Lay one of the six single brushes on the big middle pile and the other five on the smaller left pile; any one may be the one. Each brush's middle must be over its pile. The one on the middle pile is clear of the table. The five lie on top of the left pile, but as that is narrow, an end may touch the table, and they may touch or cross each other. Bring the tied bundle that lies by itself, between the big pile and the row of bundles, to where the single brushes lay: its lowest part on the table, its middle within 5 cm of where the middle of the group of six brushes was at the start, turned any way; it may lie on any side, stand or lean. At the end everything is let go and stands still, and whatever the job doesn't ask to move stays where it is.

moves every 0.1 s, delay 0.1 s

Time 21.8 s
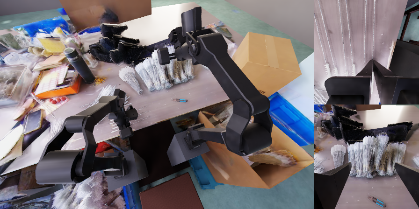C558 R519582373477561576595498531086 L454654308499600498542499409000

L500488499
L500479501
L500473501
L500481501
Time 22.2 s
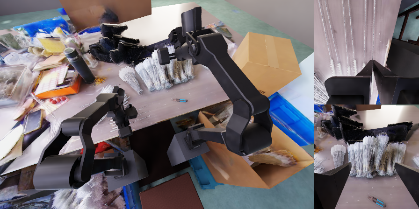C558 R519582373477561576595498531086 L454648308499600497542498409000

L500493500
hold
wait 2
L487487497
L474474495
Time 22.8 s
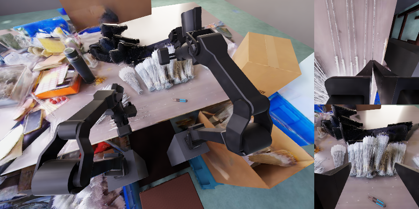C558 R519582373477561576595498531086 L454644309499600498543499410000

L455472493500487500500
L442477491500474500500
L434488490500467500500
L434496489500468500500
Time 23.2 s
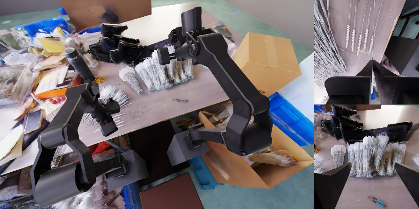C558 R519582373477561576595498531086 L435635305500600497562498422000

L433500489500468500500
L432499489500467500500
L432500489500467500500
L433500489500467500500
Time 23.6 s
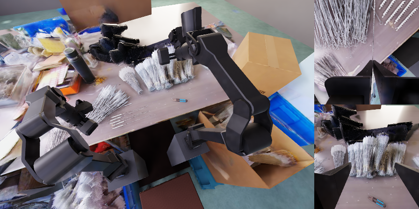C558 R519582373477561576595498531086 L408634300501600497590498457000

L432500489500467500500
L432500489500467500500
L436511490500472500500
L439522491500477501500
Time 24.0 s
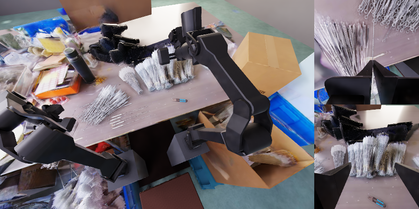C558 R519582373477561576595498531086 L385635296502600497600498496000

L459529494500487500500
L476531496500496500500
L491519499
L497507499
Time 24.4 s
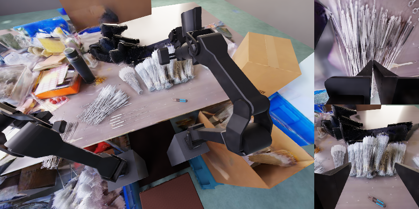C558 R519582373477561576595498531086 L367646293503600498599498517000

hold
hold
hold
hold
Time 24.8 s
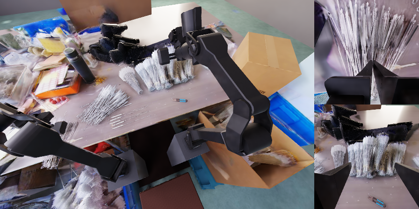C558 R519582373477561576595498531086 L367647293503600497599497516000

L500498500500500500514
L500496500500499500511
L512485503500501500509
L525475506500503500500
L545478510500515500500
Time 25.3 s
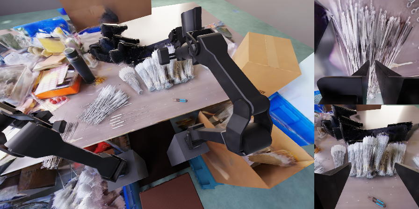C558 R519582373477561576595498531086 L368645293502600498599498516010

L558487512500527500500
L565497513500533500500
L565501513500533500500
L565503513500532500500
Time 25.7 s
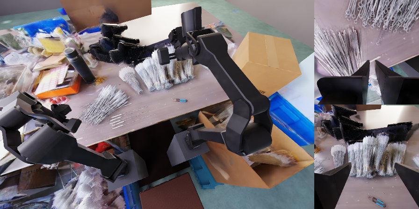C558 R519582373477561576595498531086 L392638299502600497598498480009

L565502514500533500500
L565502513500532500500
L565503513500532500500
L565503513500533500500
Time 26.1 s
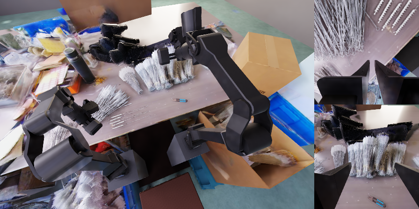C558 R519582373477561576595498531086 L418638304500600497579498439009

L565504513500533500500
L563511513500530500500
L561517513500527500500
L548520509500515500500
